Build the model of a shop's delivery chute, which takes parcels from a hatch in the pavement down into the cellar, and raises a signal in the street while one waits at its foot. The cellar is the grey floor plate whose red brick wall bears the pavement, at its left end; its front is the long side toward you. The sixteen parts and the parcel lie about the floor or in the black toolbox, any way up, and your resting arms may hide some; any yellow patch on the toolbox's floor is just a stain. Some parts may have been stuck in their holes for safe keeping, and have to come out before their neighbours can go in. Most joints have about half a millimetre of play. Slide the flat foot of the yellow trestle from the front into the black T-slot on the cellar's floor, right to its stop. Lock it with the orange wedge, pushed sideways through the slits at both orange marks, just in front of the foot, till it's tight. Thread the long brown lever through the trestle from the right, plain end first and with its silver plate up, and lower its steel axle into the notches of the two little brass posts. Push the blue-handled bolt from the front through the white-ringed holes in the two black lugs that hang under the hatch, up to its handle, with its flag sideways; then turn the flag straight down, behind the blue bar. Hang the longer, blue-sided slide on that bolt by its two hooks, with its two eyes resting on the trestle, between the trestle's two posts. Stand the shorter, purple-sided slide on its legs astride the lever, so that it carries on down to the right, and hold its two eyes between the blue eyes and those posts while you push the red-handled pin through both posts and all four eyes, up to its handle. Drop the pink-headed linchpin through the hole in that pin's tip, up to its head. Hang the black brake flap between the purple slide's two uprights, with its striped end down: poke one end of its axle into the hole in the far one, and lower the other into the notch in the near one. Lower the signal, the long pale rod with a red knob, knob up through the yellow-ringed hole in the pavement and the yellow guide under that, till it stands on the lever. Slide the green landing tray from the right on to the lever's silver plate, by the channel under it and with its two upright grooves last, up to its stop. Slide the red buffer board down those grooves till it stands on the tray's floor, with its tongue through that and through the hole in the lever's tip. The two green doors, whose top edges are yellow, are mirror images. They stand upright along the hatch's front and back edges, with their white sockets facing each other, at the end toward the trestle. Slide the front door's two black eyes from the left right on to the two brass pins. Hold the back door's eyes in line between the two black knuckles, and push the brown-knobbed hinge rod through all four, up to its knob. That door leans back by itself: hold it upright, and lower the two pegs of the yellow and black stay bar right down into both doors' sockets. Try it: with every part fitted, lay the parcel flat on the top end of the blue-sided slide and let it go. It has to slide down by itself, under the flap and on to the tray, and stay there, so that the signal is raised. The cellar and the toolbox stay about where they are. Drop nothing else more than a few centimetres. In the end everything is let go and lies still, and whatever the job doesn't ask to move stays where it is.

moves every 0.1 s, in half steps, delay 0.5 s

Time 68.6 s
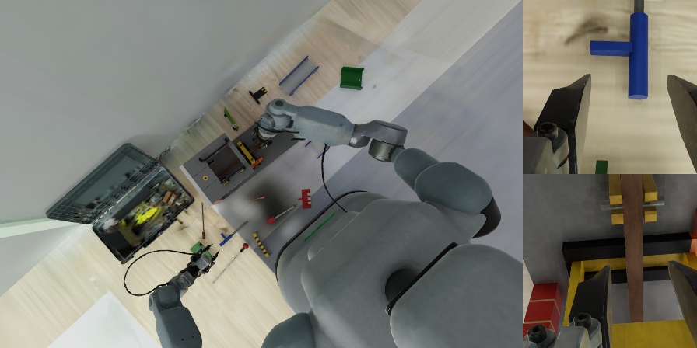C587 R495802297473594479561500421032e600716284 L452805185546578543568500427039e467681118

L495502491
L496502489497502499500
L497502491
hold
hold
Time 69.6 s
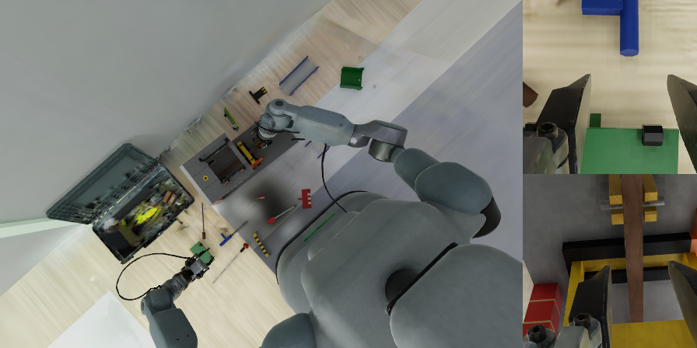C587 R495802297473594479561500421032e600716284 L447806180547579539567497426039e466681119

L506508504
L511516507501502502500
L523532517
L528540520
L523530515
L513524512503500501500
L509526512
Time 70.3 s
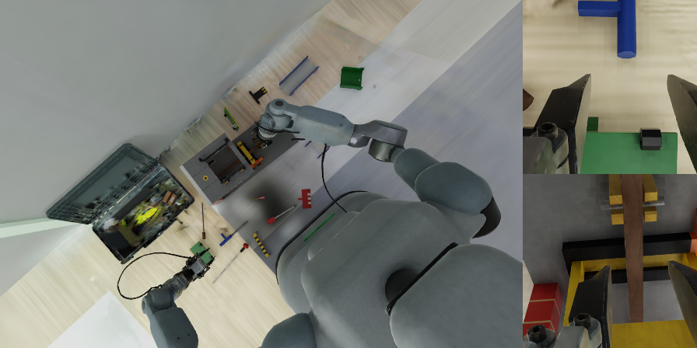C587 R495802297473594479561500421032e600716284 L449807181547579539566497425039e467683120

L517526513
L512520509
L505516509
L505514507
L505510507
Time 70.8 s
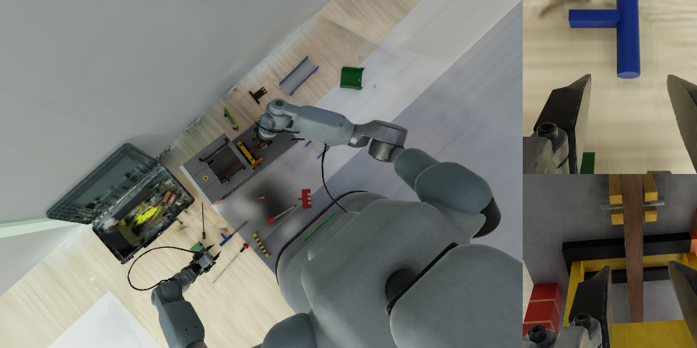C587 R495802297473594479561500421032e600716284 L454815185547579539565499424039e469688122

L504510505
L504510505
L504508505
L502508506
L501506504e509510501
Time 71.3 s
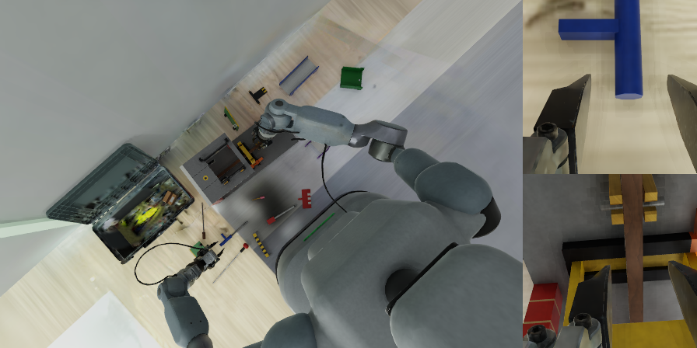C587 R495802297473594479561500421032e600716284 L457819187547579539565499424039e470691124

hold
hold
hold
hold
hold
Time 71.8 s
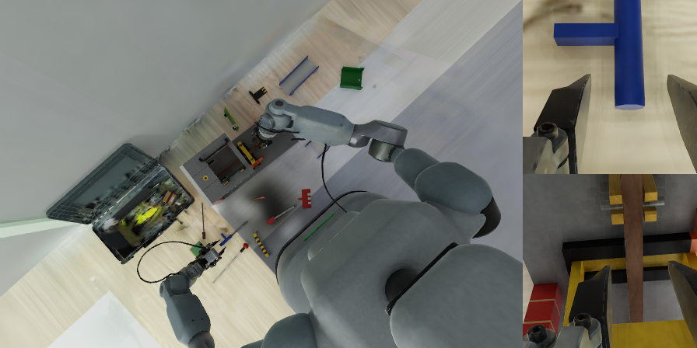C587 R495802297473594479561500421032e600716284 L458821188547579539565499424039e471693125

L500500500500500500461
L500500500500500500461
L500500500500500500474
L500500500500500500487
L500500500500500500487
L500500500500500500487
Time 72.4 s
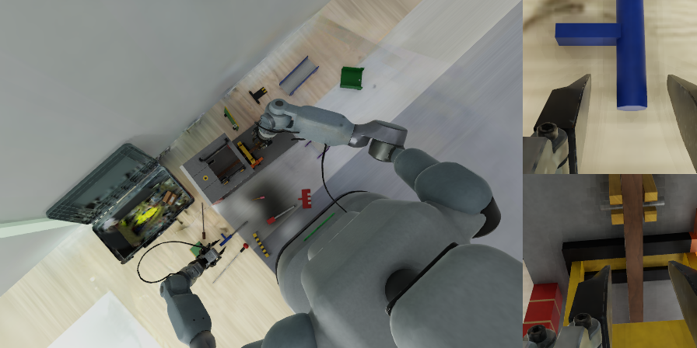C587 R495802297473594479561500421032e600716284 L458821188547579539565499424027e472693125

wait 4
R499490498500498500507 L500494500
R499480496498496501507 L500490500
R495456491497490503521 L498474501
R490438489498486505518 L499462503
R486414484496482508536 L510446511500494500490
R486398478495478508527 L522434520500488500490
R484386478495476508534 L543426531502482499490
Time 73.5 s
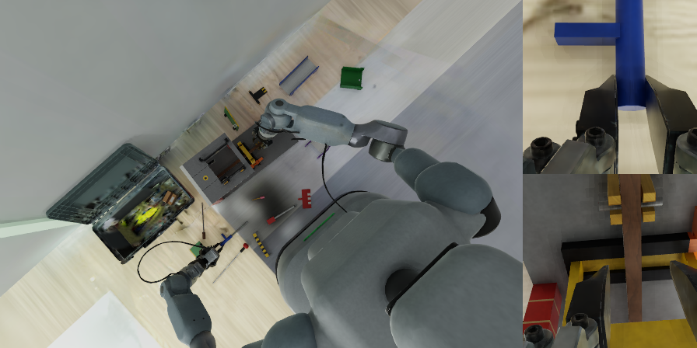C587 R495800297474594479562499421038e600715285 L458821188547579539565499424014e471691124

R482384479495476510521 L555424542501476497490
R478394468497476510519 L576428551499472496490
R477408455496478508510 L581430558499468498490
R475432447496480508506 L580438552501470497490e506444468
R475454447496484508500 L573446542501476497490e508458476
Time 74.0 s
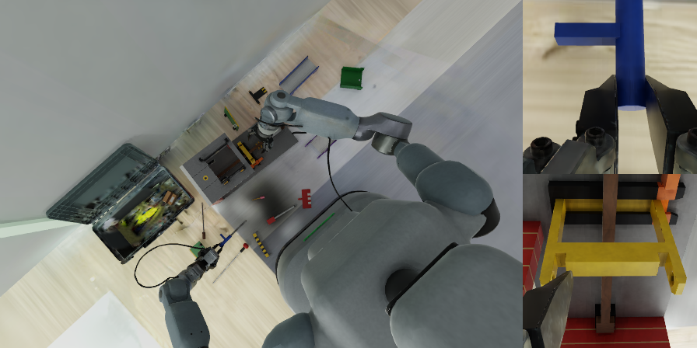C587 R494780292474591469573498432081e601712290 L460807191542580543573499432014e470680115

R478466446496486506500e481488513 L561452540501476497490
R488478466497490503500e489486517 L537468527501488497490
R489488474501492502500 L539470524501486497490
R487492469501492502500 L538462533500476500490
R482488456499490503500 L554454538499476498490
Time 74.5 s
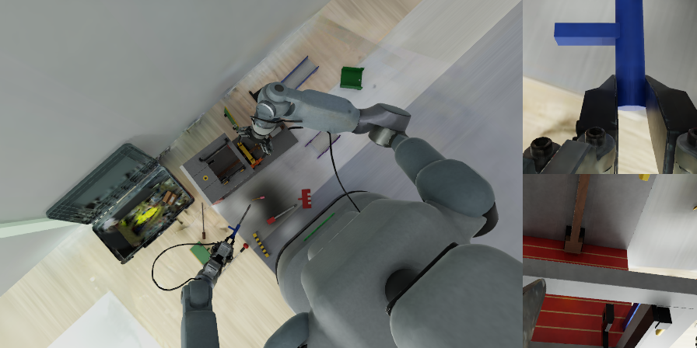C587 R489761282473588461583501445100e597708295 L475793202529580552589497455014e470665106

R485488465499492503500 L555454540501472496490
R488492472 L552456543502466495490
R495496485 L543464538504464494490
R497496491e498492511 L535472532504462494490
Re500490513 L517486524504460494490e563544473
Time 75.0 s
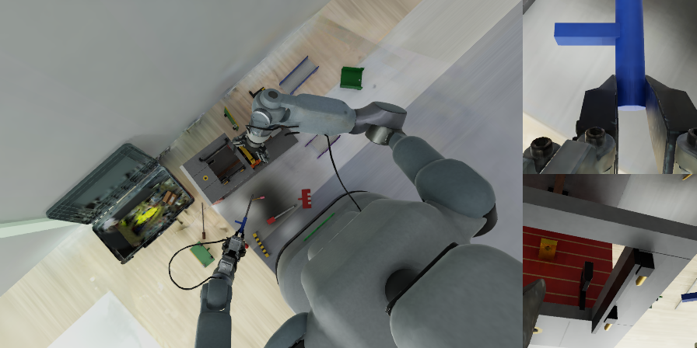C587 R485757273474587457587502451100e594707296 L484784210519580557596497473014e471660103

L514490521506462494490e571548474
L504494518504462494490
L504494518504460494490
L505494519506460494490
L509496518505462492490
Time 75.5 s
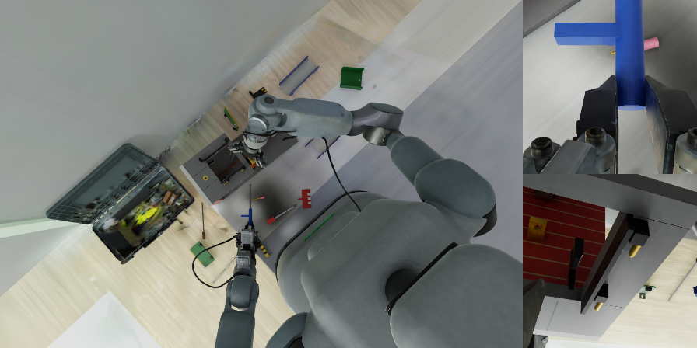C587 R484756270475587457588502453100e592707296 L492777219500578562599493510014e482666099

L504496518504464494490
L503494520504466494490
L499494522504472494490
L495496521503482497490e551536511
L495496517502488499490
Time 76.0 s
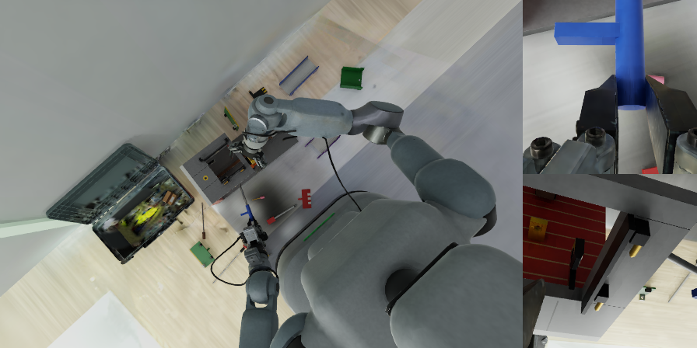C587 R484756270475587457588502453100e592706297 L492776222483576562591487540014e498677095

L492498513502492499490
L492498513
L491500512500496500490
L493500509
L496500508
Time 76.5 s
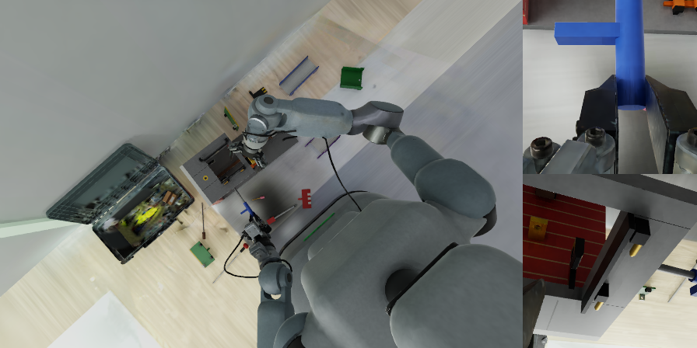C587 R484756270475587457588502453100e592706297 L491776226472576559579484558014e512686097

L496500506
L495500504
hold
hold
hold
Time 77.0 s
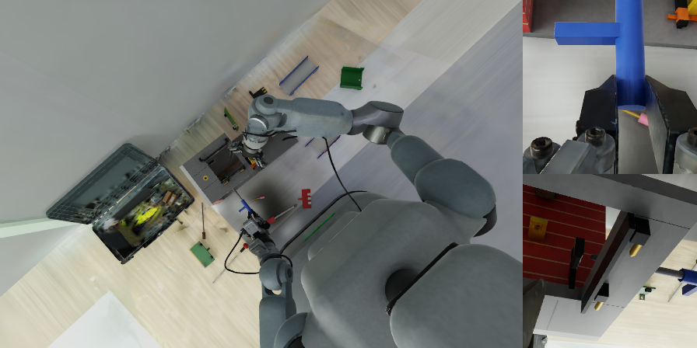C587 R484756270475587457588502453100e592706297 L490775229471576559578483560014e515689098

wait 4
L499500503
L497500503
L496500508
L495500508
L496498508
L496498508
L493500509
L495500508
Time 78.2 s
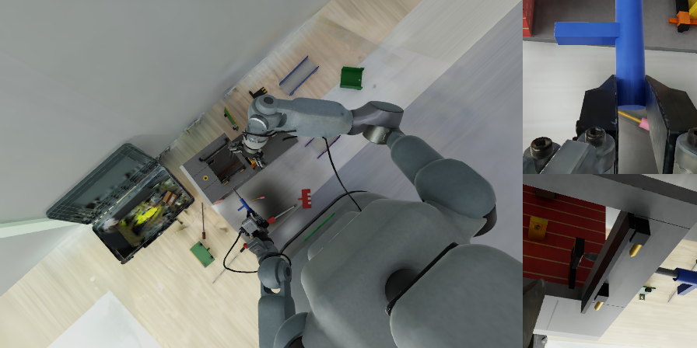C587 R484756270475587457588502453100e592706297 L489776230471576558578483560014e515690099

L496500506
L498500505
Le490498502
Le489498500
hold
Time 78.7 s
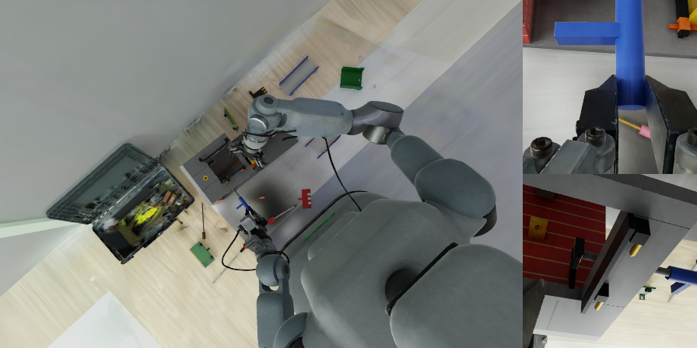C587 R484756270475587457588502453100e592706297 L487775231471576558578483560014e514692100

hold
hold
L499500504
L496500508
L489500517
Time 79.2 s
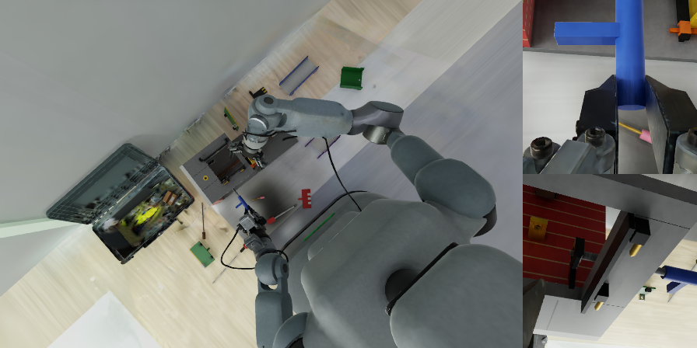C587 R484756270475587457588502453100e592706297 L487775232471576558578483561014e513693101

L483500523
L479500529
L479500529e476520521
L477500530e472518523
L477500530
L479500529
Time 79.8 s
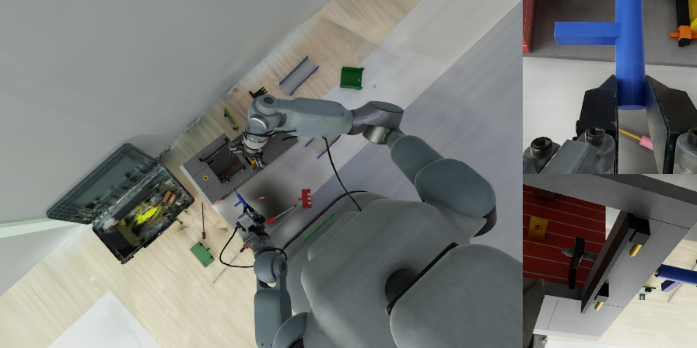C587 R484756270475587457588502453100e592706297 L485776235471576558578483560014e512695103

L479498529
L483498523e471510519
L486500520e465504515
L489500517
L492500513
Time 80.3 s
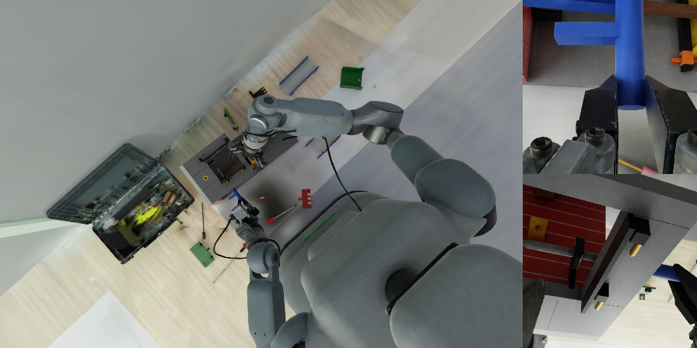C587 R484756270475587457588502453100e592706297 L479776242471576558578483561014e507700109

L493500511
L493500511e471498508
L496500508e466492506
L495500508
L493500509
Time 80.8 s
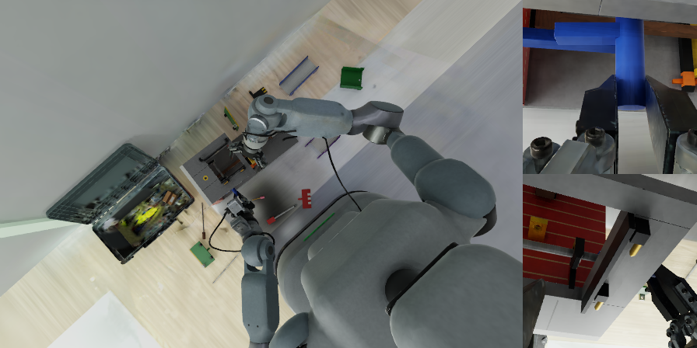C587 R484756270475587457588502453100e592706297 L476776246471576558578483561014e502702113

L495500508
L496500508e479496506
L496500506e474492505
L498500505
hold
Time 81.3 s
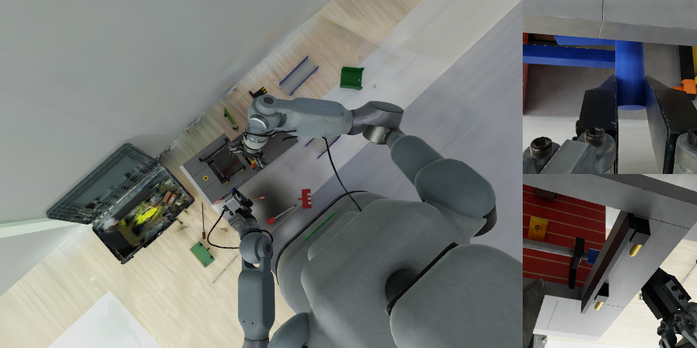C587 R484756270475587457588502453100e592706297 L474776248471576558578483561014e498702115

hold
hold
hold
hold
hold
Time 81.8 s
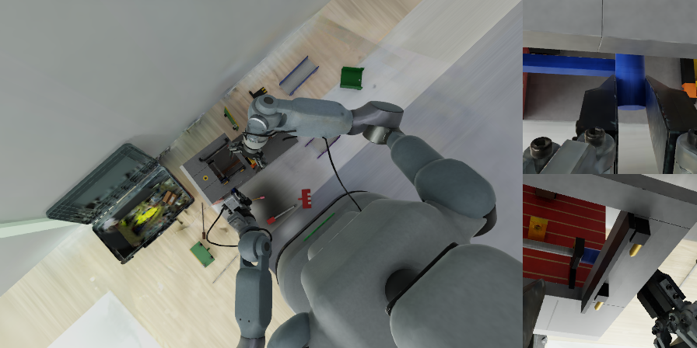C587 R484756270475587457588502453100e592706297 L474776249471576558578483561014e494701115

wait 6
L499498503506500494490
L499498504509500488490
L499500504516500479490
L499498504522500473490
L499498504525500470490
L499498503525500468490
L499498503525500468490
L499500503525500470490
L499500503525498470490
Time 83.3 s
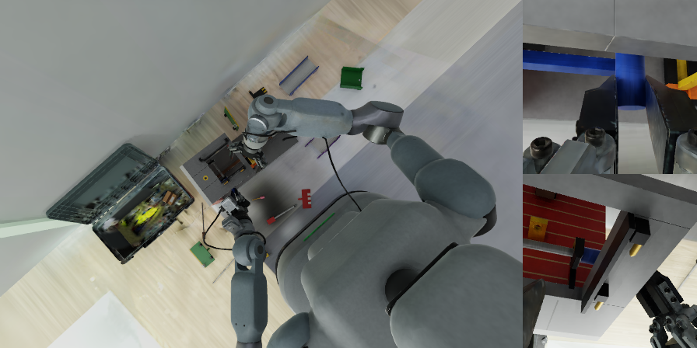C587 R484756270475587457588502453100e592706297 L474776249481573566575467558014e493698113

L499500503525498470490
L499500503525498470490
L499500503525498470490
L499500503523500468490
L499500503523500468490
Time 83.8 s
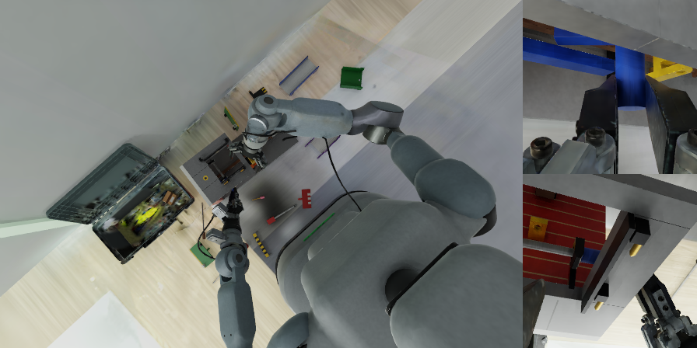C587 R484756270475587457588502453100e592706297 L474775250501559580561436547014e491693109

L499500503525500470490e513532525
L499500503525498470490e513536529
L498500501523498468490
L498500501523500468490
L498502501517500477490
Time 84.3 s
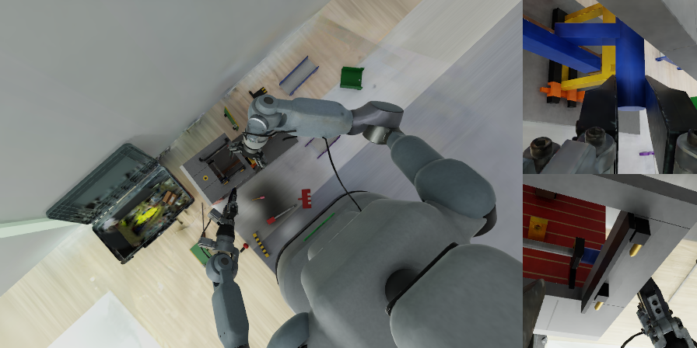C587 R484756270475587457588502453100e592706297 L475775250515538591539413530014e492696111

L499502503512500485490
L498502501505500492490
Le491500505
Le492496501
hold
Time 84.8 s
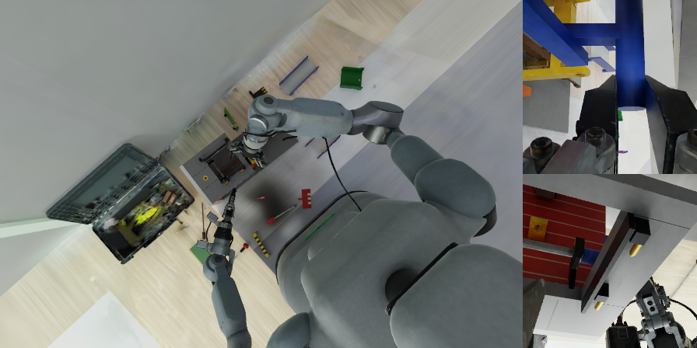C587 R484756270475587457588502453100e592706297 L475774250521515597515402512014e494703118

hold
hold
L501502502501498502517
L501502502501498502517
L501500502500500500515
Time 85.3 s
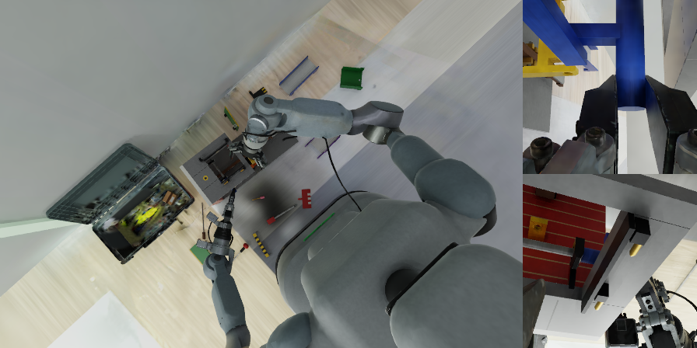C587 R484756270475587457588502453100e592706297 L475774250522511597511401509014e493704120

L502500499499500498505
hold
hold
hold
hold
hold
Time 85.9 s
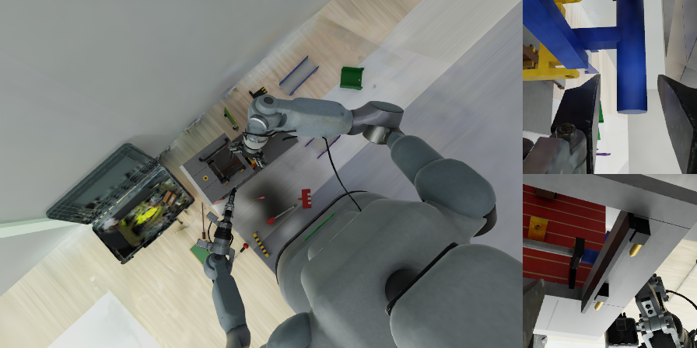C587 R484756270475587457588502453100e592706297 L475774251521511597512401509030e493704120

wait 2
R506500506499500504493 L499500492
R513500512500500506493 L498498482
R531502527503504514472 L493494462
R543502536505506519476 L487492447500502500500e477468477
R558504543506508523460 L487496452e475468479
R555500542507508525470e613518459 L493500462
R553502536506508521480e595518451 L498500471
R548506540504508518479 L498500484
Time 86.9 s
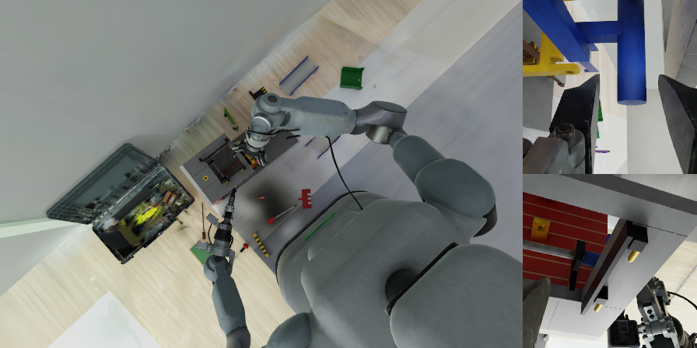C587 R486756272469585458588508453089e599707296 L474774247521511597511401509030e492702118

R550512550507508514484 L498500494
R546514551507508512489e561506457
R541520549508508504494e534512460 Le484492502
R535528555507510495500 Le482490502
R530526555509508495500
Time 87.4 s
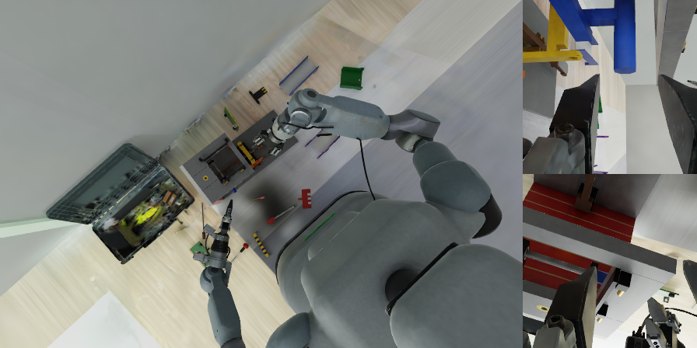C587 R498756283451580465581528448043e622710289 L472773238522511597511401509030e489697114

R528536560510508488500
R524542561510508481500e477506508
R519542563510508480500e467504514
R506524540504506488500
R509526542505504485500
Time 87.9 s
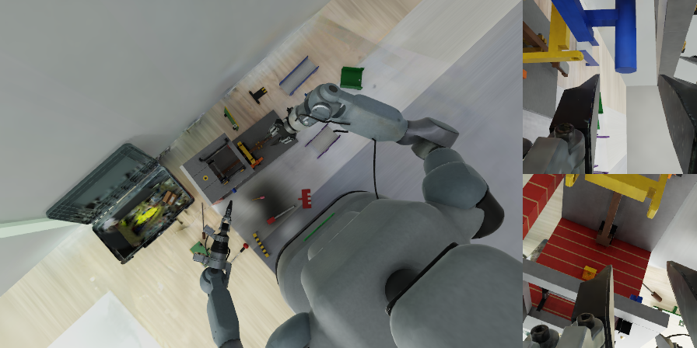C587 R508761297446580475576534445030e632710284 L472773238522512597511401509030e487696114

R514538550508506480500
R514542563509508478500 Le486494503
R511530541507504485500e481482535 Le486492503
R509528542507504485500e482478538
R517538553510506480500
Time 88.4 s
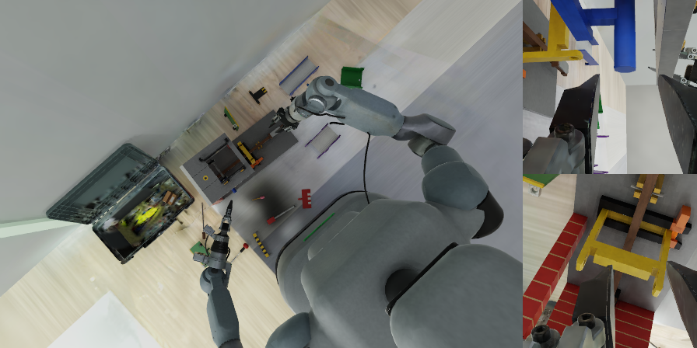C587 R512770310457589484578527443030e628709288 L472773238522511597511401509030e487696114

R519542563509508478500
R512528538505504485500
R515526541505506485500e477480530
R523532551508508480500e472476535
R529536568511508477500
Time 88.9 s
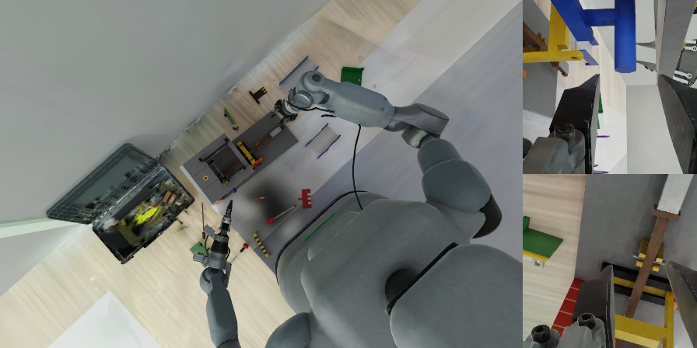C587 R515778323472596494578519441030e622706295 L472773238522511597511401509030e485695114

R518524544506504487500
R521520539504504488500
R534524552507506485500e480480522
R537526561508508482500e475478526 Le488494502
R528518543504506488500 Le488494502
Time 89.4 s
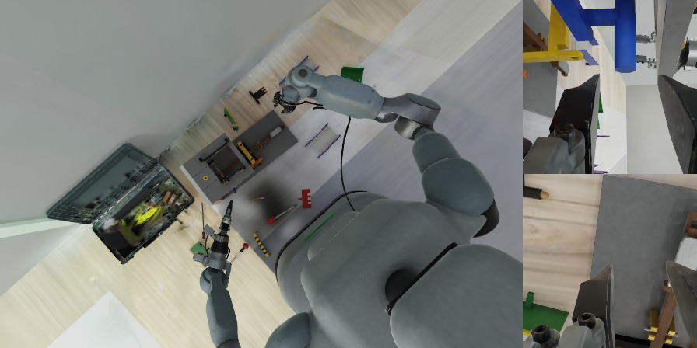C587 R520786336487599502577511438030e614702301 L472773238522511597511401509030e485695114

R528514543505506490500
R536516547504506488500
R539518550506506487500
R528514537505506490500
R521512529504504492500e488484515
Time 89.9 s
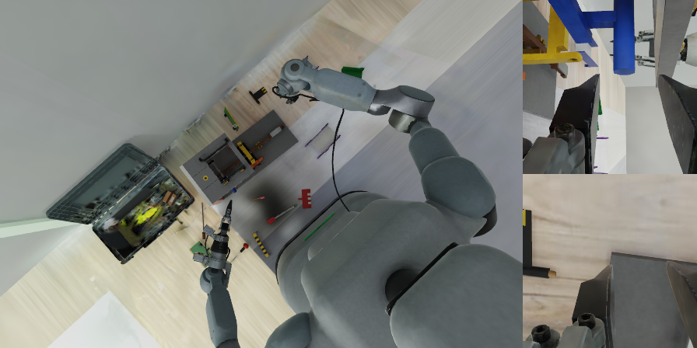C587 R526791347498600507575506434030e609699305 L472773238522511597511401509030e484695115

R520508527502504493500e489480517
R524506530504502492500
R519506523502502495500
R514506516501502496500
R509504514
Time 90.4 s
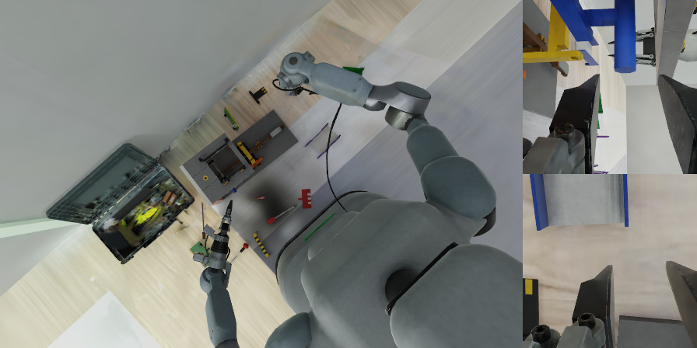C587 R533795356507599510572502431030e606697307 L472773238522511597511401509030e484694115

R509504512501502497500
R509504512503502497500e495486510
R508504510e494484513
R512502515502500495500
R511502513
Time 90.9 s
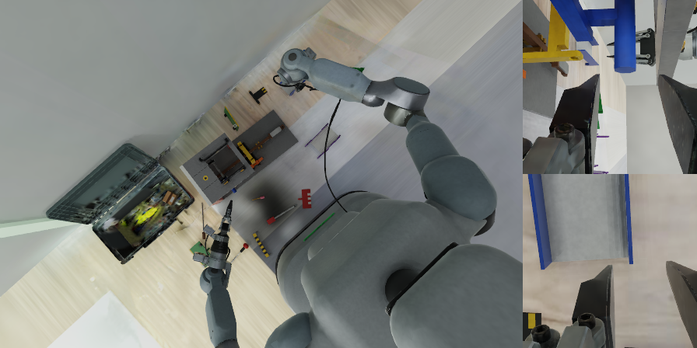C587 R537796361511599511571500430030e604695309 L472773238522511597511401509030e484694115

R504500505
hold
hold
hold
R503510501
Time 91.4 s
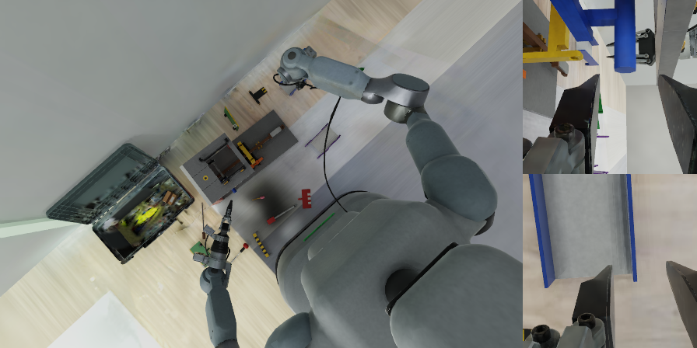C587 R539797363513598513570500429030e603693310 L472773238522511597511401509030e484694115

R503520503
R508544505500500500495
R513558506500500500495
R515546501
R513536502
R508536504
R509536501
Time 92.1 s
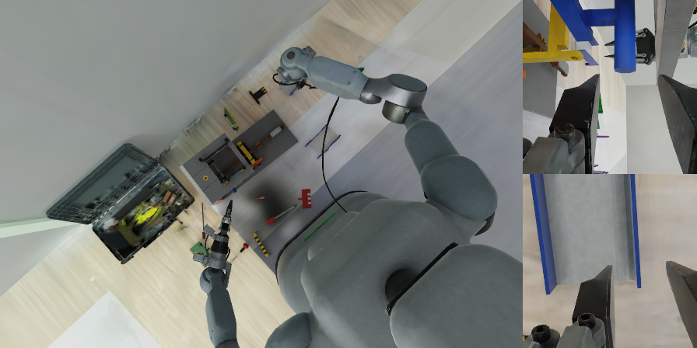C587 R538800365513598513571500429029e601694310 L472773238522511597511401509030e484694115

R511530500
R509524501
R506522500
R506518498
R506516500
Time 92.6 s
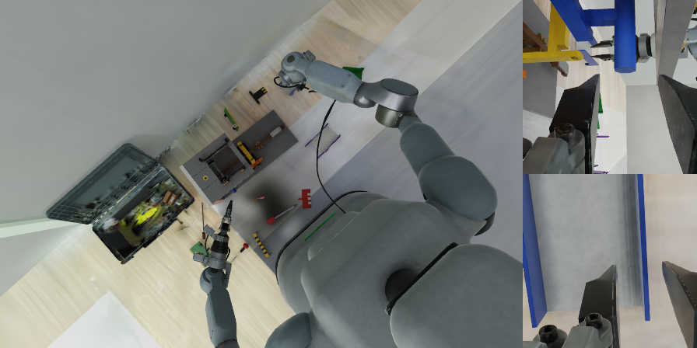C587 R540810365513598513571500429026e597696307 L472773238522511597511401509030e484694115

R506516500
R504516501
R504514499
R504508499
R502504499
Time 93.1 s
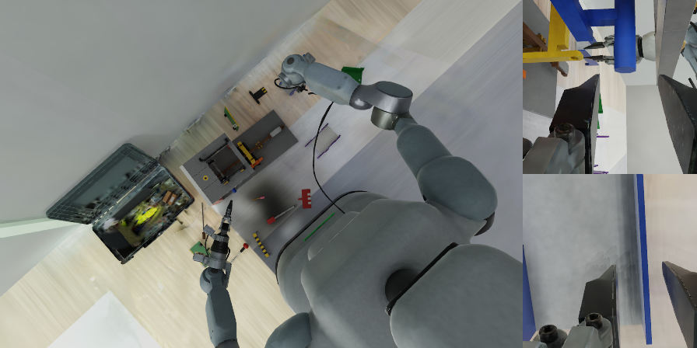C587 R541814366513598513571500429026e594697306 L472773238522511597511401509030e484694115

R504504499
R504504499
R504504499
R504504499
R504504499
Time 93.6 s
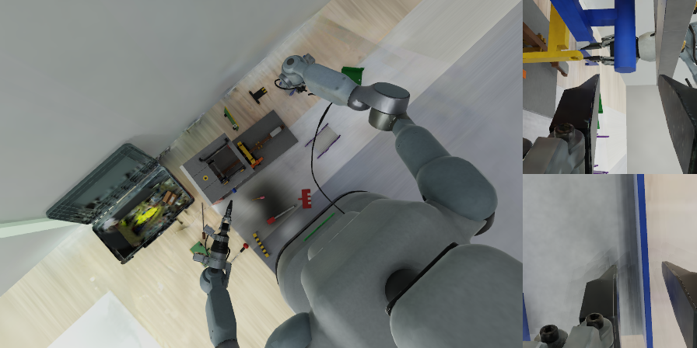C587 R541816366513598513571500429025e593698306 L472773238522511597511401509030e484694115

R504504499
R504504499
R504504499
R504504499
R504504499
R504504499
R504504499497500499475
R504504499499500498475
R505504496499502498484
R501502496
R501502496
R501502496
R501502496
R501502496
R501502497
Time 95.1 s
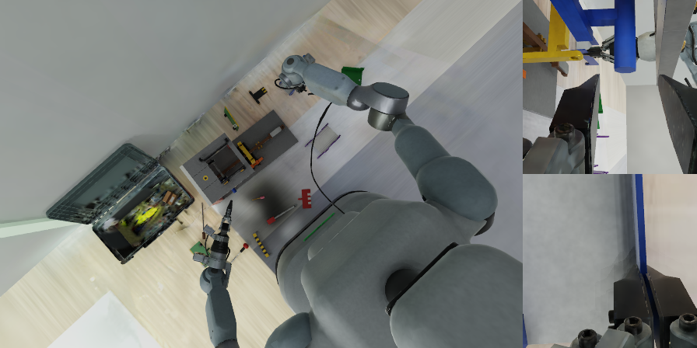C587 R541816366514598513570500429003e593698306 L472773238522511597511401509030e484694114

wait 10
R501496497 L500498500500498500509
R501492497 L499496498498494501509
R499476498 L501488496496488499528
R499462503 L504482494496482499523
R491448503503492503497 L509474495494476500540
R485444499504488505497 L512472491492472501529
R481450494505478507497 L514464491492470501533
R479456489506472506497 L514462491491468499519
R479468482509466507497 L514460491491466499513
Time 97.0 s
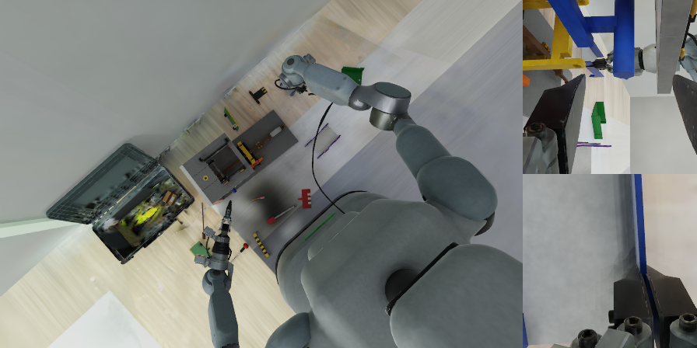C587 R543813365515598512570498429003e596697307 L471771237514514598511401513057e486691110

R473476478507462508497 L514460491491466499505e553478464
R474482475507460508497 L514460491491466499500e561486467
R473480478510460509497 L512460491491464499500
R477482477510460509497e547496494 L510462492492466501500
R476482475508460510497e542498493 L511464494494470500500
